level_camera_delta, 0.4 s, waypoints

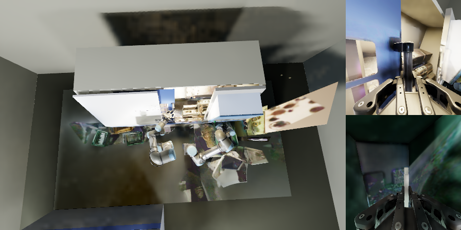R 818 2152 186, -2 90 43, -4 -43 90, 14. L 18 1673 325, 61 27 75, 79 -22 -57, 28. Camera 2226, 0 99 16, 100 0 0

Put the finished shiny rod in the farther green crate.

R500535504497500500486 L500500500500500500499
